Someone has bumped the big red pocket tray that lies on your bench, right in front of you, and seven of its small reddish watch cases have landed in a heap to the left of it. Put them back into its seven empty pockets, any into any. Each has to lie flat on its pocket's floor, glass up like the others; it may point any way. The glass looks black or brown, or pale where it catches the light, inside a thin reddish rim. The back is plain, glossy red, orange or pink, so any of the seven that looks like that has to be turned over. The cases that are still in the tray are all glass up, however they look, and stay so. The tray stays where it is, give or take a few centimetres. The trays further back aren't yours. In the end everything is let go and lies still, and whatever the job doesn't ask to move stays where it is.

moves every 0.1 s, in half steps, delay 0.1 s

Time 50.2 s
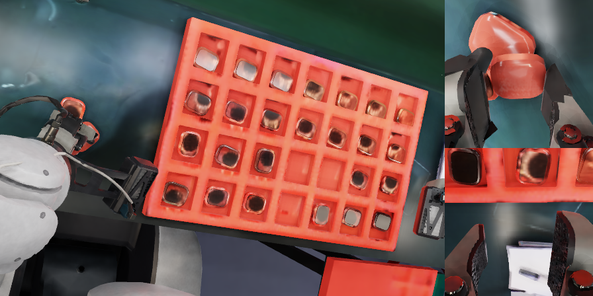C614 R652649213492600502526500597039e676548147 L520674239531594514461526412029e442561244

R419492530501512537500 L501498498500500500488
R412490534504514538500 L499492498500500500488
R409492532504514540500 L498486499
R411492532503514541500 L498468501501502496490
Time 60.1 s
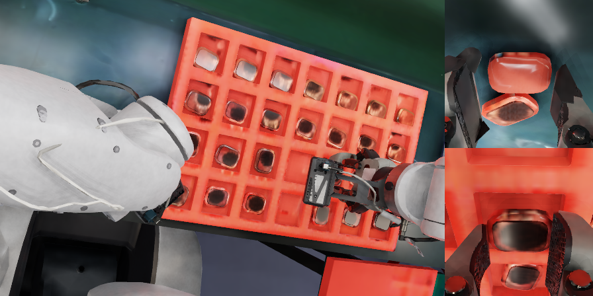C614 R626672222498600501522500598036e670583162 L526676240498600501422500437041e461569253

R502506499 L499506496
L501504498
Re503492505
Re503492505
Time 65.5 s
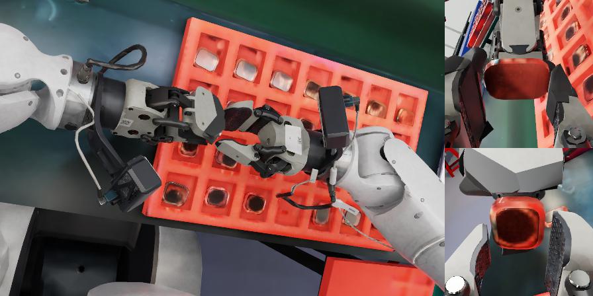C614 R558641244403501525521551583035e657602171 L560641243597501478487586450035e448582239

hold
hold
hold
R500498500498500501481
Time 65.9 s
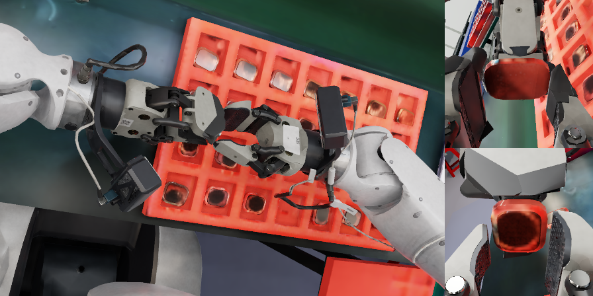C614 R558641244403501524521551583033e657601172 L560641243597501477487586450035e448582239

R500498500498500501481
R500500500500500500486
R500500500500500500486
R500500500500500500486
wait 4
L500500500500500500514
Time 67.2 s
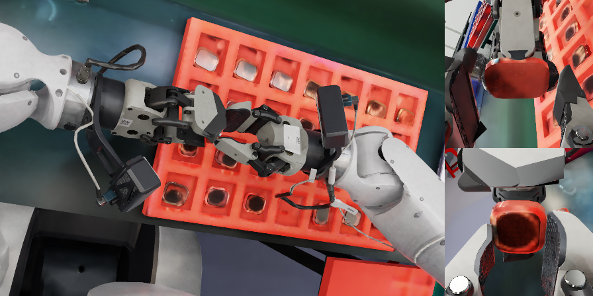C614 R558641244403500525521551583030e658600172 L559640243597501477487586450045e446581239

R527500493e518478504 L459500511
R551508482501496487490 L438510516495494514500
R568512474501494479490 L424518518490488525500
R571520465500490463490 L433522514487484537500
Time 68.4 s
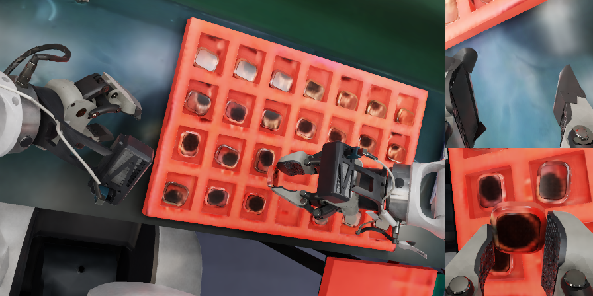C614 R589656223436577505535523591030e673576163 L533656247572569498458542420045e429563229

R541522458503484448490 L480518501484482541500
R541522458503484448490 L482520501485480543500
R539522459503484448490 L482520501485482543500
R529520461502484454490 L484518500486484539500
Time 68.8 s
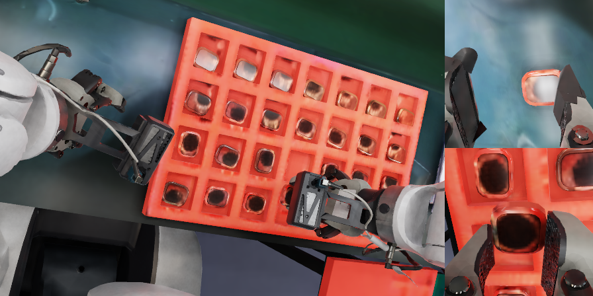C614 R601663213477597502530506595030e673576165 L526662247542591497462514409045e433564233

R524518467502486460490 L486516502487484537500
R516514473501490471490 L490514501491488527500
R508510477499492480490 L495508503493492519500e523520515
R504508484500494485490 L495506503495496514500e515518509
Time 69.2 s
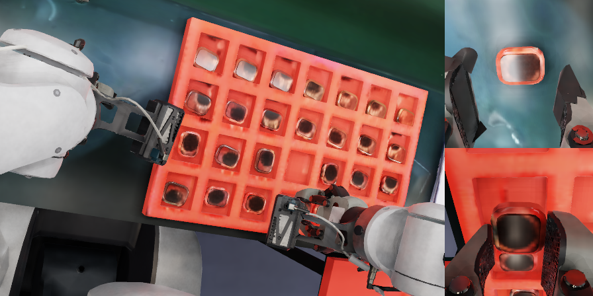C614 R606665209498600502524499597030e672580168 L523665248524597493468501405045e438567238

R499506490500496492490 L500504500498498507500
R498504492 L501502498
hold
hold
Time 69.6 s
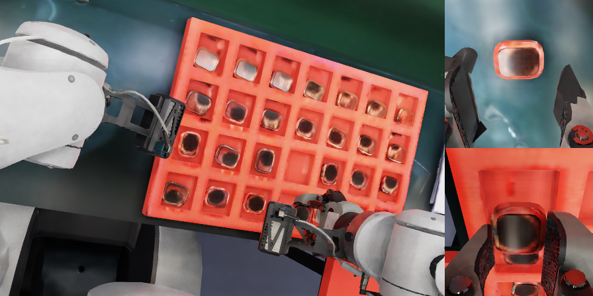C614 R606666208500600501523498597030e671581169 L523666248522597492468500405045e440569239

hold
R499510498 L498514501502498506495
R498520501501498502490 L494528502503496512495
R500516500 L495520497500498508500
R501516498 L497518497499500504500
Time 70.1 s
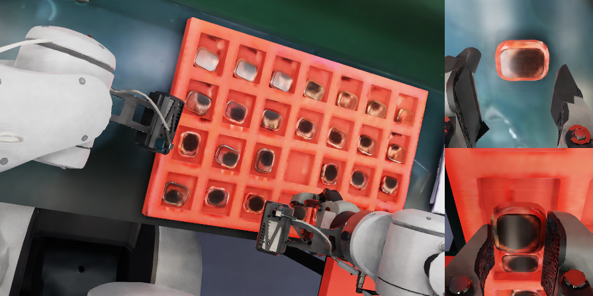C614 R606668208500600502522498597030e671582169 L523669248517598494470499404041e442571240

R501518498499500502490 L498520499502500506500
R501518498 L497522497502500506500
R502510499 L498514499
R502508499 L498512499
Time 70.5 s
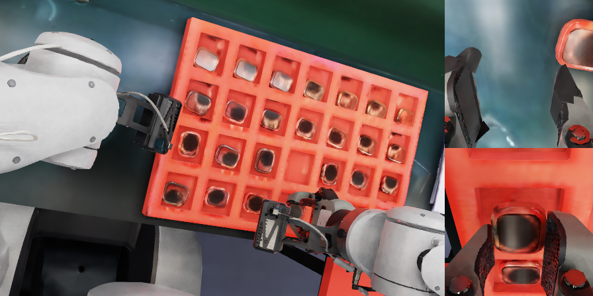C614 R606671208498600501523499597030e670582169 L522672249514599495471500404041e443572241

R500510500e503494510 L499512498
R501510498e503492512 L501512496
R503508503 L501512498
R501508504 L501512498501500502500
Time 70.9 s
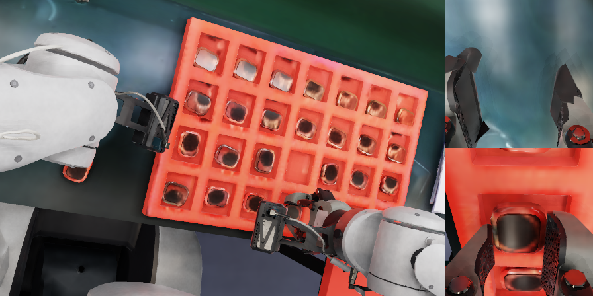C614 R606673207498600501522499597030e670582170 L523675248514599495471500404041e444573241

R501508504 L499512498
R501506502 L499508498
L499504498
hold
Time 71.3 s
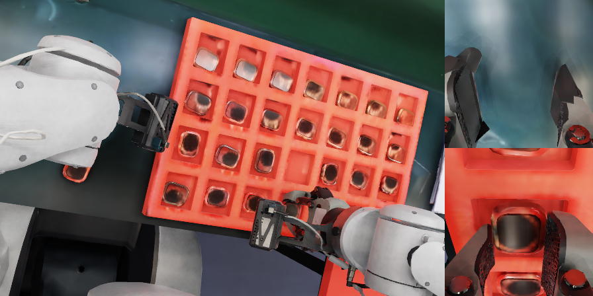C614 R606673208498600501522499597030e670582170 L523676248514599495471500404041e445574241

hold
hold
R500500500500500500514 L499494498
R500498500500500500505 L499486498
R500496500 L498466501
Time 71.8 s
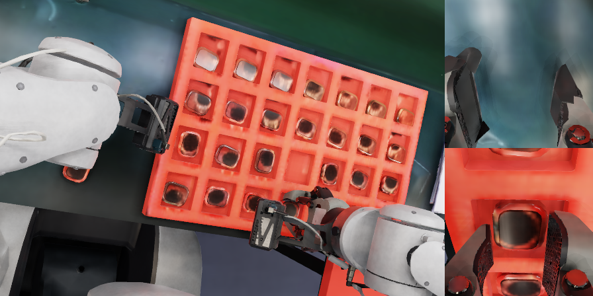C614 R606673208498600501522499597036e670582170 L522674247513599495471499404041e444573241

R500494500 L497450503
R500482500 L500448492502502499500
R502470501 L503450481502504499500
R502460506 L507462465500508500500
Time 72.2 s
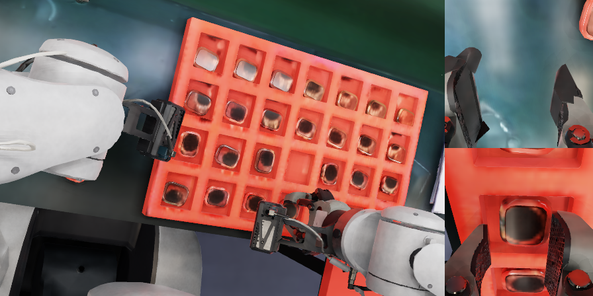C614 R606671207498600500522500598035e671581170 L522666245513599495469499405041e442570241

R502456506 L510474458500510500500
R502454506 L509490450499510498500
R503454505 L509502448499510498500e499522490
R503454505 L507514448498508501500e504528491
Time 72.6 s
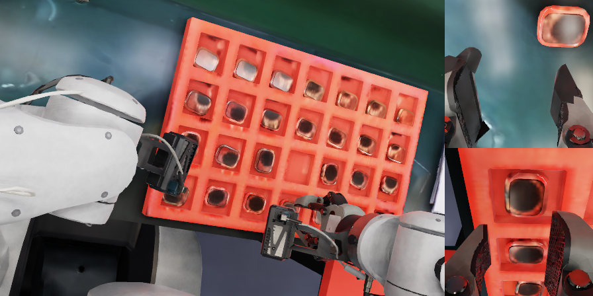C614 R606661207498600500522500597035e672577170 L524663235513599494462500407041e442571240

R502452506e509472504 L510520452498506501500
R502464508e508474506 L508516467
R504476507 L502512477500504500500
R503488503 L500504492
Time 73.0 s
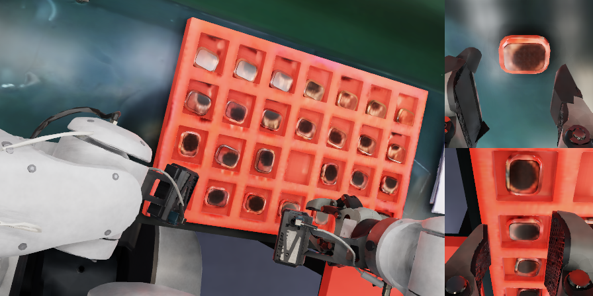C614 R606656208498600501522499598035e673574170 L525666229513599494460500408041e443575239

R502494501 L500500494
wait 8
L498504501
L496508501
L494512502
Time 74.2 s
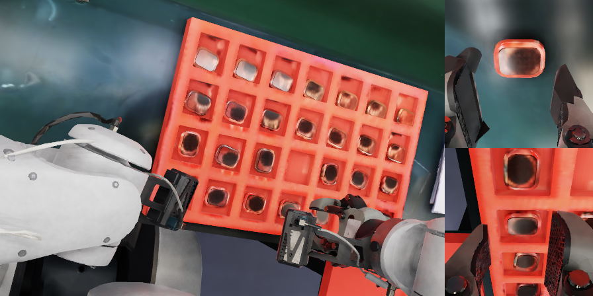C614 R606655208498600501522499597035e674574170 L525667229513599494459500409041e443575239

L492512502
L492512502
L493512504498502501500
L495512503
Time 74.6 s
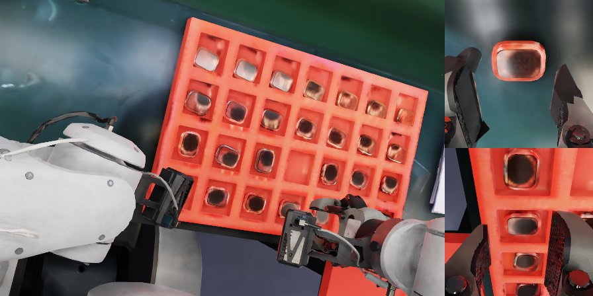C614 R606655208498600501522499597035e674574170 L524669229513599493458499409041e442576239

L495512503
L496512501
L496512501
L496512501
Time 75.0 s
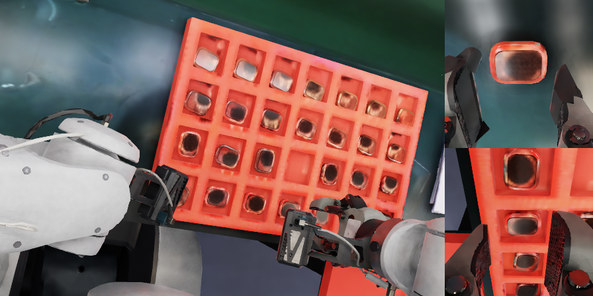C614 R606655208498600501522499597035e674574170 L524671229513599493459499409041e443576238

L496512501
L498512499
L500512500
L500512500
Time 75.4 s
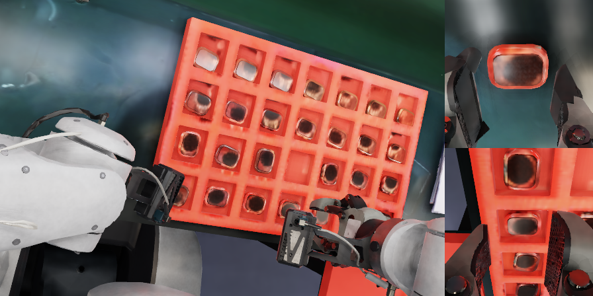C614 R606655208498600501522499597035e674574170 L523673229513599493458499409041e443577238

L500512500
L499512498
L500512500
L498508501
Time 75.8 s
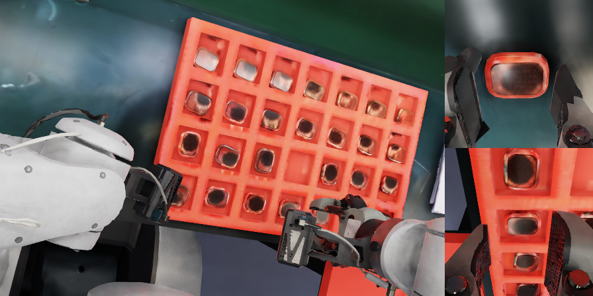C614 R606655208498600501522499597035e674574170 L524676229513599493458499409041e443578238

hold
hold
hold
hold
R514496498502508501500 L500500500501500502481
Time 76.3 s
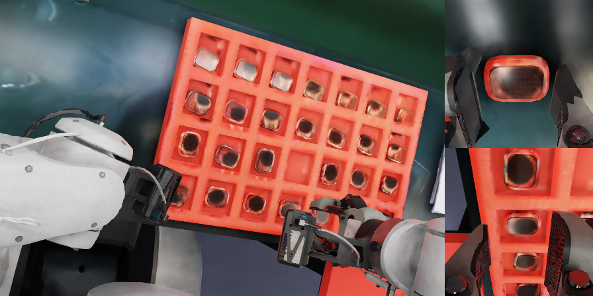C614 R606655208498600501522499597035e674573168 L523676229513599493458499409041e444578238

R529494499505518503500 L500500500501500502481
R543492499505526505500 L500500500500500500487
R547492498505528505500 L500498500500500500487
R551490497505528503500 L500492500500500500487
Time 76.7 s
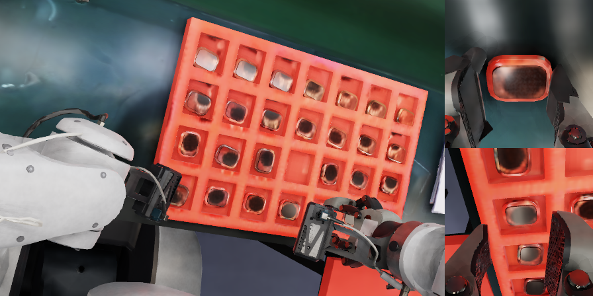C614 R613653208495600506537496593035e676567160 L523676229512599493459499409036e444578238

R549490497505528505500 L499486502
R551492497505530505500 L503468503
R553492496505530503500 L508452506
R551490497505528503500 L545448505501498498490
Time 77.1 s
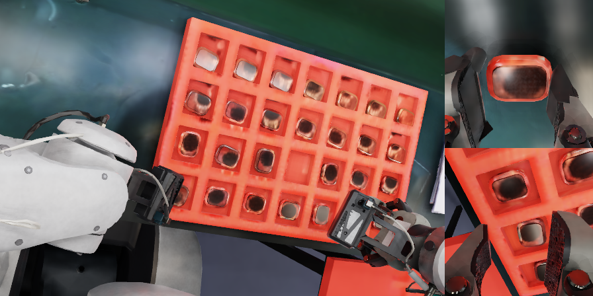C614 R622651208493599511555495583035e676558148 L524671228512599492459498409036e445578240

R549490497505528505500 L575452503501496498490
R551490499507530504500 L607466498501496498490
R556490500507530502500 L622480499503494497490e601554531
R555492498505530503500 L628484497501494498490e610552525
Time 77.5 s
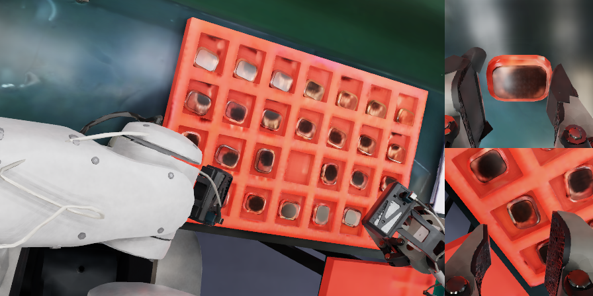C614 R630649208491598517570494571035e673550139 L542664229513599495463500407036e458582245

R553492496505530503500 L625486489499494498490
R553492496505530503500 L627488493501492498490
R551492497505530505500 L627488493499492498490
R553492496505528505500 L625494494499494498490e624504506
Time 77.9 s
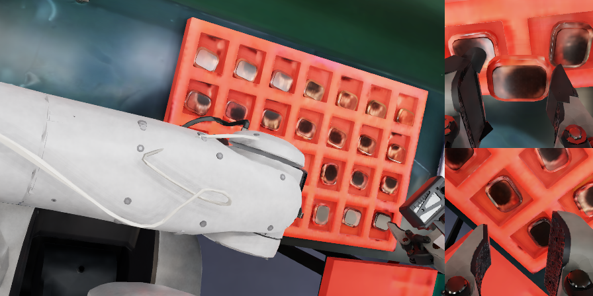C614 R639646209492597523584494555035e670544131 L568662227514599495468499405036e481589248

R553492496505528503500 L625500496501494498490e624496500
R553492496505530503500 L622508499502494499490
R551490499505530505500e485474483 L623510494502492499490
R553490498505528505500e486474485 L610508494500492500490
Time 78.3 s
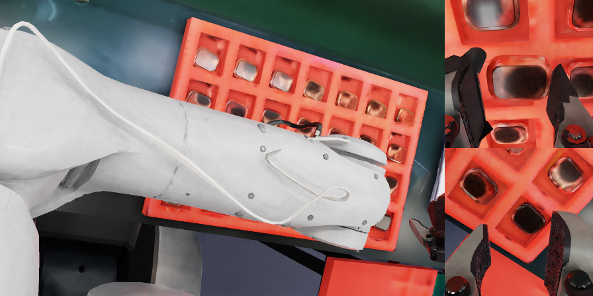C614 R650644209493595530594496534035e666540125 L595664226515599496474500404036e507589245

R554492494505528503500 L597508493500494500490
R548494495503526503500 L573506495e574482474
R542494495503524503500 L557504495500496500490e557480481
R531496498504518501500 L534502503
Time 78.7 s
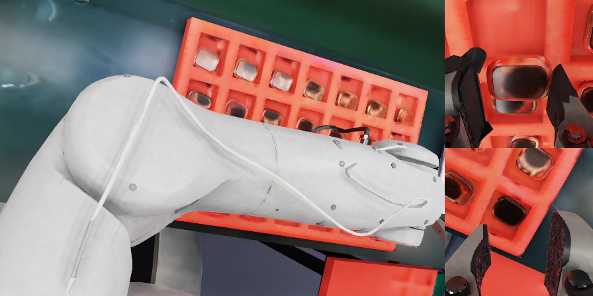C614 R658642209496594534598498518035e664537123 L610665225515599496477500403036e521588240

R522498496502512499500 L521500501
R512500497 L508500500
R506502498
hold
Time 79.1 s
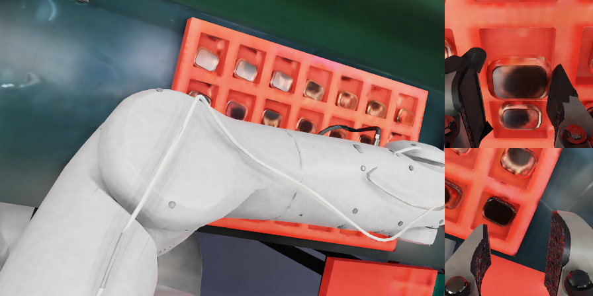C614 R660642208497594534599498514035e663537122 L611665225515599497477500403036e524587238

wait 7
L500506500504500499490
L500514500506500498490
L499518498
L499516496
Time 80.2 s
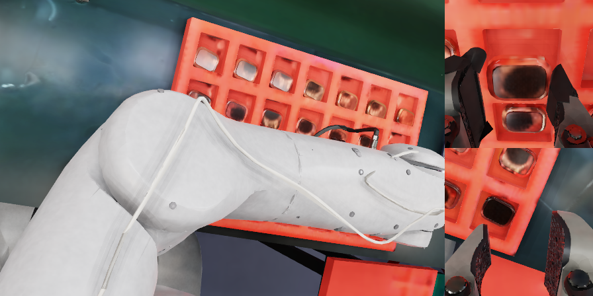C614 R660642208497594534599498514034e663537122 L611668225516599499477503403036e524588238

L499514498502500499490
L499512498
L499512496
L501512498
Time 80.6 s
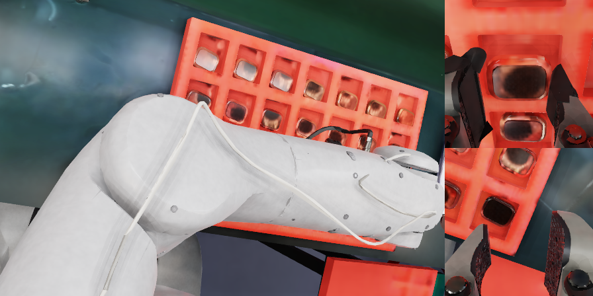C614 R660642208497594534599498514034e663537122 L611670225516599500477504403036e524588237

L501512498
L499506498
hold
hold
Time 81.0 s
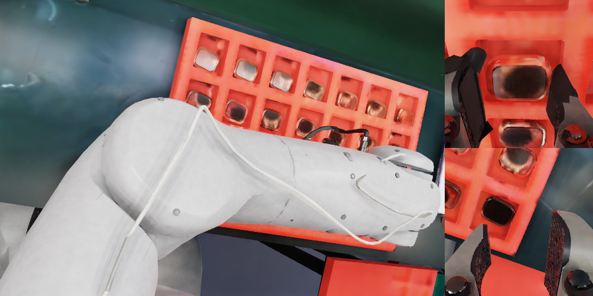C614 R660642208497594534599498514034e663537122 L611671225516599500477504403036e524589237

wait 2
L499500498500500500514
hold
L500498500
L500496500500500500492
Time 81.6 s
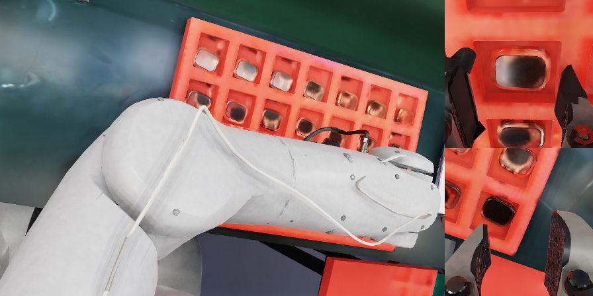C614 R660642208497594534599498514034e663537122 L611671225516599500477504403048e524589237

L500482500500500500491
L501470502500500500494
L509448502498500494500
L515432500497500490500
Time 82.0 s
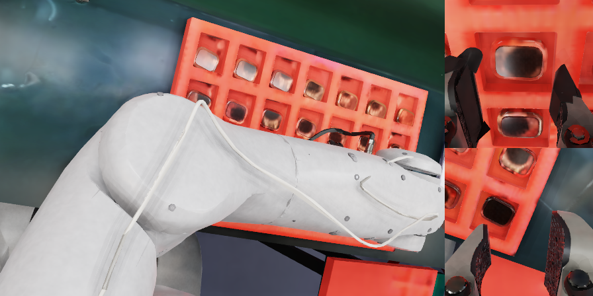C614 R660642208497594534599498514034e663537122 L611665225517599499477503403040e523587239

L520424499498502484500
L524424496496502478500
L522436496494500479500
L520448499495500483500e483482521
